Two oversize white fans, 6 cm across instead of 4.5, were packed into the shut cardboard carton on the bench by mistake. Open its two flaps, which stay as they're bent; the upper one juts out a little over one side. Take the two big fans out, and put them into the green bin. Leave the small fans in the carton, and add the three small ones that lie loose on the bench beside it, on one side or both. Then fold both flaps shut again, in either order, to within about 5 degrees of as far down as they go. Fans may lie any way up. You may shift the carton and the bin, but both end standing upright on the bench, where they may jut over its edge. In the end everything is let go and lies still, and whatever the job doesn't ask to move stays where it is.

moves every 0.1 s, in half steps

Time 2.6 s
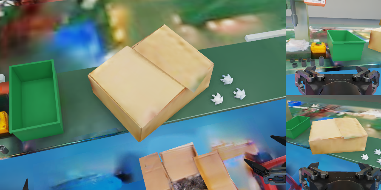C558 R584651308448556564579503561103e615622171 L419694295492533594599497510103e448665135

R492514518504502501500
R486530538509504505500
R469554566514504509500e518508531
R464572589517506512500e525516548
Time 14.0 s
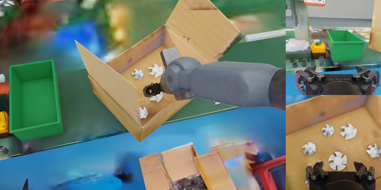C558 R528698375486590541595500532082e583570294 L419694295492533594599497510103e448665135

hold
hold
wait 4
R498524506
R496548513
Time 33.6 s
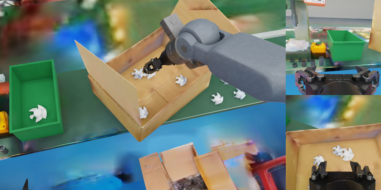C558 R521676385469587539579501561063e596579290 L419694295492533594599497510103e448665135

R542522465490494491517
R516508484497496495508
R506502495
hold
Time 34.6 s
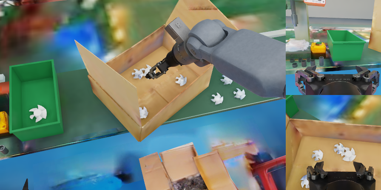C558 R523682387462587531565502576079e591578292 L419694295492533594599497510103e448665135

R508572587510454509495e412576560
R512568583511462506495
R509556557506478502500
R507542538504492499500
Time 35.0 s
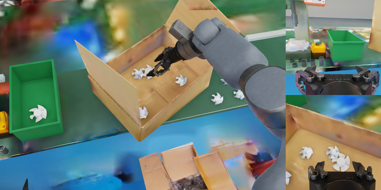C558 R523697401448583521539501592075e573595303 L419694295492533594599497510103e448665135

R502516521
R502506507
hold
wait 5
R493518502
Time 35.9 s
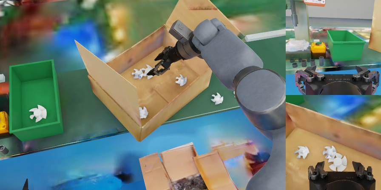C558 R523698403448583522539499592075e570599304 L419694295492533594599497510103e448665135

R488534505500498500500
R485546502498496499500
R489544507
R493536508
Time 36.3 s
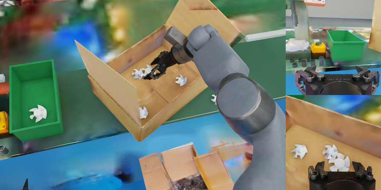C558 R520707403448583520537500593075e564607305 L419694295492533594599497510103e448665135

R494528506
R496514505502500501460
R499504502500498500460
R501504498498498499460
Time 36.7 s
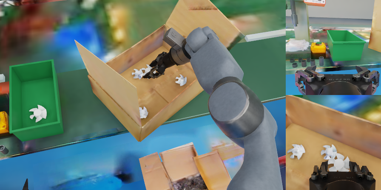C558 R519708404447582521537500593054e562611305 L419694295492533594599497510103e448665135

R503506499501500498460
R501508498501500498460
R502508494498500499460
R502506494
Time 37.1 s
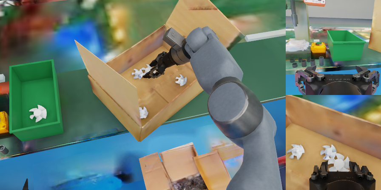C558 R519708405447582521537499593054e561611305 L419694295492533594599497510103e448665135

R502506494
R502506494
R502506494
R501506496
R501506496
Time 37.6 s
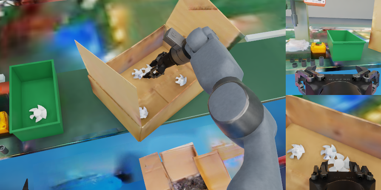C558 R519708404447582521537500593055e562611305 L419694295492533594599497510103e448665135

R501506496
R501506496
R501506496
R509490497
R518476495
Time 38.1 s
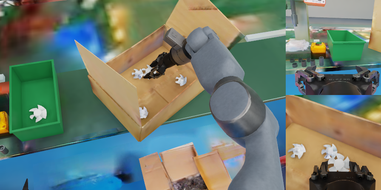C558 R520707404448583520537500593055e563609305 L419694295492533594599497510103e448665135

R513450498501504503490
R501432498503506505490
R468410488501510509490
R444394485503514509490
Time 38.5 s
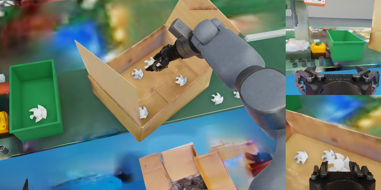C558 R520693404447581527544499590055e574596303 L419694295492533594599497510103e448665135

R421382479505512512490
R411382476504512514490e557452472
R411386476504514514490e550470474
R408384479503516516490
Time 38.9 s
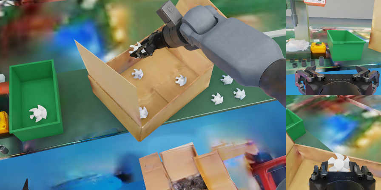C558 R504670401444575536555501583055e584584298 L419694295492533594599497510103e448665135

R404388478505514512490
R406390479505514510490
R403396476505516510490
R398400476505516510490
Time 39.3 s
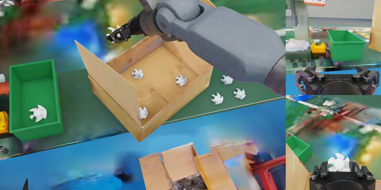C558 R486649398445569546566503575055e584578296 L419694295492533594599497510103e448665135

R388418471505514506490
R388430471505516504490
R389456467504514499490
R391476466501512496490e421472519
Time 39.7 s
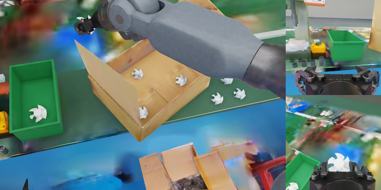C558 R465638392450568554575502566055e573574299 L419694295492533594599497510103e448665135

R391504466500514494490e408478519
R399520468502514492490
R401554463499514491490
R402574459497514491490
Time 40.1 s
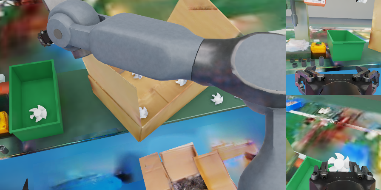C558 R447642386459570559581498559055e556573303 L419694295492533594599497510103e448665135

R410592459498512493490
R420598462497512495490
R434612463497512497490
R441616462497512497490e429598505
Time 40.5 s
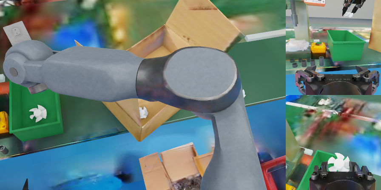C558 R429662377466572561585496552055e536582305 L419694295492533594599497510103e448665135

R458628468496510499490e447616502
R460632468494508505490
R477632478497508503490
R483628482499508504490e474608483
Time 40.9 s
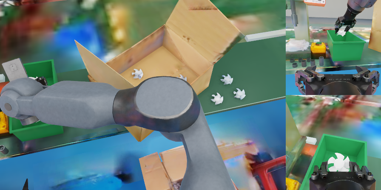C558 R421690371469572562589498546055e525605304 L419694295492533594599497510103e448665135

R492608491499506504490e485602483
R496592492497504503490
R497556503
R498542506
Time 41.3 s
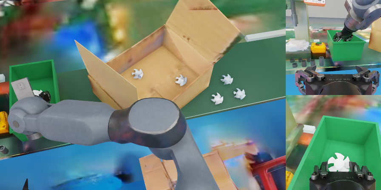C558 R419706370469572562589499545055e523619301 L419694295492533594599497510103e448665135

R500520506e501534490
R503512499
hold
hold
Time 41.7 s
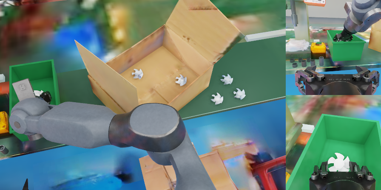C558 R419707371469572562590499545055e523622300 L419694295492533594599497510103e448665135

R501498498497502501515
R501494498500500500515
R504470489500500500513
R508448480498500499500
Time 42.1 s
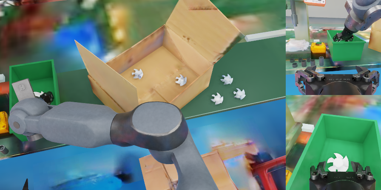C558 R421705369470573562590500544068e525621301 L419694295492533594599497510103e448665135

R512414456495498496500e543482516
R518394436493498496500e548480515
R524392424492498500500
R537400422492496500500
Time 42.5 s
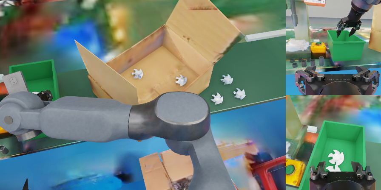C558 R427687356474578557590499543069e535616304 L419694295492533594599497510103e448665135

R559422424493496502500
R575438427495498503500
R597460426498500506500
R606468424500502508500
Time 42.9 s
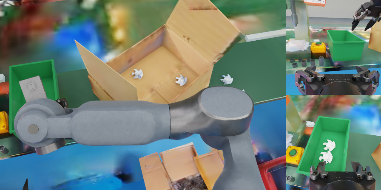C558 R446676343473579555591502542069e555613305 L419694295492533594599497510103e448665135

R620486426500504506500
R620492426503502505500
R624498432503504503500
R627504435503506503500
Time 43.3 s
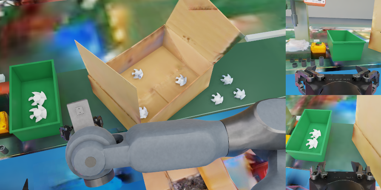C558 R472675330473577558593505538069e580613298 L419694295492533594599497510103e448665135

R630508446505506504500
R635510452505506504500
R637514465508504502500
R637516478508504502500
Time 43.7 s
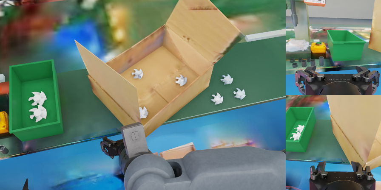C558 R496677324473573563594505534069e604611284 L419694295492533594599497510103e448665135

R640520496506504502500
R640520515506504500500e609464346
R640522534508502500500e585458350
R636524547508502500500
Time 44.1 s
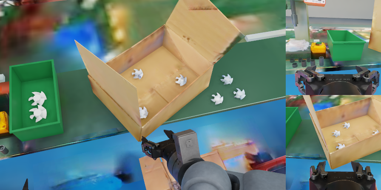C558 R526681328472569567594505534069e627602252 L419694295492533594599497510103e448665135

R640526563509502499500
R635526570509500499500
R637526577509500499500
R634526582509500499500
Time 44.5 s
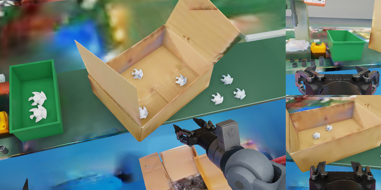C558 R550685341469564570593504537069e632594237 L419694295492533594599497510103e448665135

R635528584509500499500
R634528586509500499500
R634530588509500499500
R629532591509498499500
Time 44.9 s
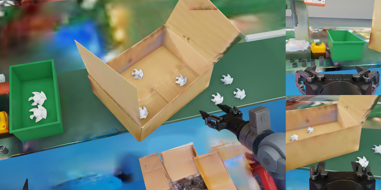C558 R574691358466559573592503540069e632594237 L419694295492533594599497510103e448665135

R608536582508500496500
R594536574508500496500
R553534552
R534534538
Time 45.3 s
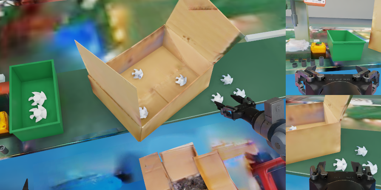C558 R588698371466557575591500541069e631599245 L419694295492533594599497510103e448665135

R509520518
R505506506
R504500501
hold
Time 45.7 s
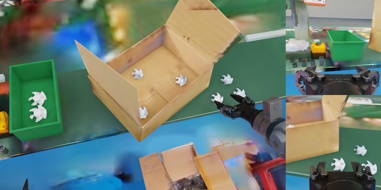C558 R589699372467557575591500541069e630600247 L419694295492533594599497510103e448665135

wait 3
R498512508
R495526515
R492540520
R494544525
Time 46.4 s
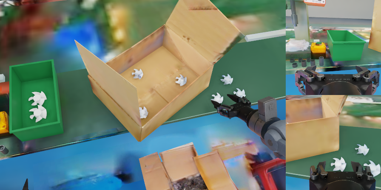C558 R587705376466556575591500541069e628603251 L419694295492533594599497510103e448665135

R495536522
R499528516
R501514509500500500460
R499506502500500500460
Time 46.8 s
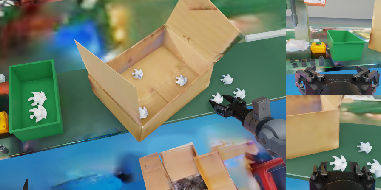C558 R587710378466557575591500541049e626607255 L419694295492533594599497510103e448665135

R502500501500502500460
R500500500500500500460
R498500499500500500464
R500500500500500500464
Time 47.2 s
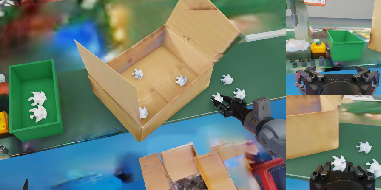C558 R587709378467557575591500540036e626606255 L419694295492533594599497510103e448665135

R498500499500500500464
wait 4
R499478496
R500456492
R492414500
R475388505
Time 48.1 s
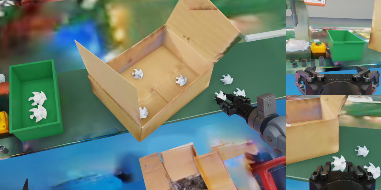C558 R587703376467558575592500540036e628603251 L419694295492533594599497510103e448665135

R455372517500498500490
R443372522
R436392530502498501490
R439420533500500500490
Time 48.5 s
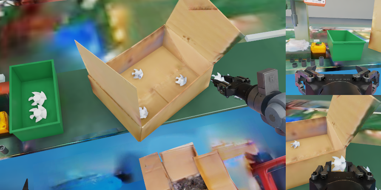C558 R577678381468559574592500540036e629600248 L419694295492533594599497510103e448665135

R434452538
R427466544500498500490
R419500552
R415514563498500499490e459554577
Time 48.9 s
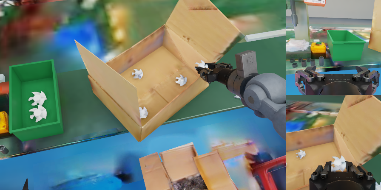C558 R561675390468560573591499541036e624604259 L419694295492533594599497510103e448665135

R411544564e447566582
R414562567497502501490
R417578564496502499490
R423578566
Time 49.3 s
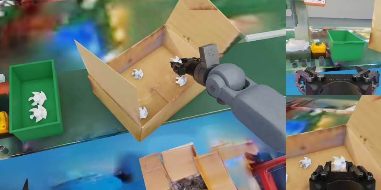C558 R542687403468562572591500541036e611616275 L419694295492533594599497510103e448665135

R433582561496502499490
R442582557
R462566549
R480558538
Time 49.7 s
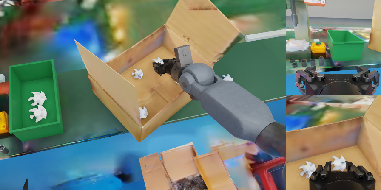C558 R529702413468563571591501541036e597625286 L419694295492533594599497510103e448665135

R495542528
R498532520
R503518511
R505506506e494512498
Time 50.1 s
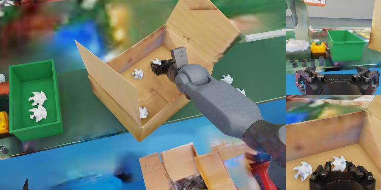C558 R529707416469563571592500540036e591628289 L419694295492533594599497510103e448665135

hold
hold
hold
hold
R501498498498500499519
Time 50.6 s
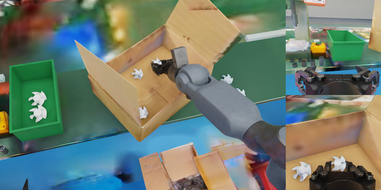C558 R529707416469563571592500540037e592628288 L419694295492533594599497510103e448665135

R501496496500500500519
R508474488500500500517
R517454478501500498506
R541424463
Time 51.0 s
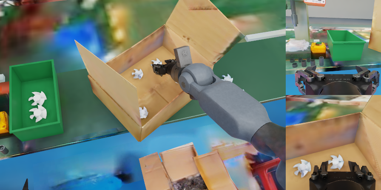C558 R533702412470564570592499540054e598625285 L419694295492533594599497510103e448665135

R555404446
R577400440506500500500
R577402436506498500500
R587416431
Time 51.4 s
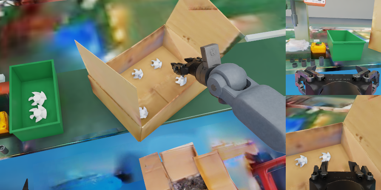C558 R547686402470563572592498539054e613616273 L419694295492533594599497510103e448665135

R592420433504498501500
R597442438506500502507
R600460441506500502507
R608498444503500503509
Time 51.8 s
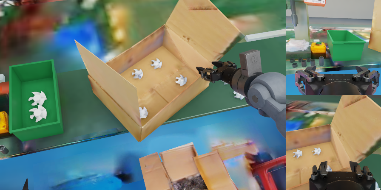C558 R570674388469559574592498540061e627604254 L419694295492533594599497510103e448665135

R618520451503500503506
R627550456500500500506
R633560464502502501500
R629570471
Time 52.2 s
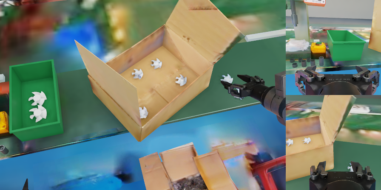C558 R593682380466557575591500541067e631599245 L419694295492533594599497510103e448665135

R627578475500502500500
R602568488
R581566496
R541550509
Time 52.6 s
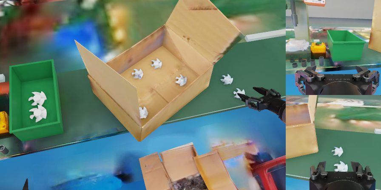C558 R611696378466557575591500541068e630601247 L419694295492533594599497510103e448665135

R522544511
R505522510e496528505
R506508502e499518496
R506500500
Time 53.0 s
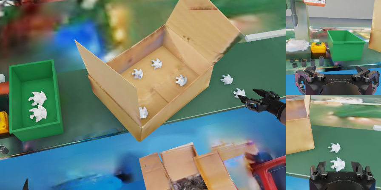C558 R612700379467557575591500541068e629606248 L419694295492533594599497510103e448665135

hold
hold
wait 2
R491520514
R485542527
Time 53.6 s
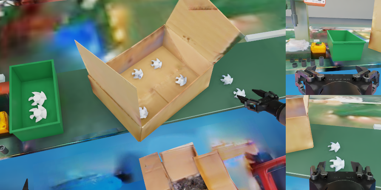C558 R611703381467557575591500541068e628608250 L419694295492533594599497510103e448665135

R482548530
R494538527
R502520515502502501460
R503504505502502501460
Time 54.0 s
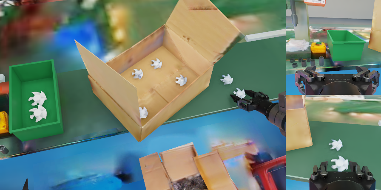C558 R609709385467557575591500540048e625615254 L419694295492533594599497510103e448665135

R506500502500500500460
R503500499500500500461
R502500501500500500463
R500500500500500500464
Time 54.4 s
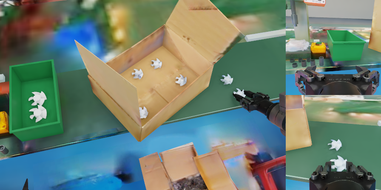C558 R609709385467557575591500540037e625614254 L419694295492533594599497510103e448665135

R500500500500500500463
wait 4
R497476495
R495454490
R475424492497502497490
R447412494495502496490
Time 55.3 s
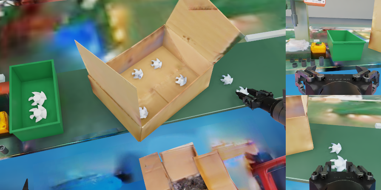C558 R608700383470560574592499538037e628608251 L419694295492533594599497510103e448665135

R408396500494500498490
R392396502490500497490
R376394514490500497490
R376402520491500495490
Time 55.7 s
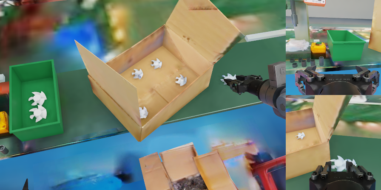C558 R589682384474567570593499536037e629604249 L419694295492533594599497510103e448665135

R382428530491498495490
R393450540492500498490
R407482550492502498490e458540575
R413502557492502498490e452510586
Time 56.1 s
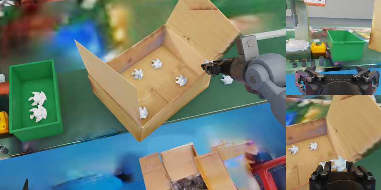C558 R567675392476572565593499536037e622611262 L419694295492533594599497510103e448665135

R420540561492504498490
R426560569493504496490
R434592563492504498490
R447606561
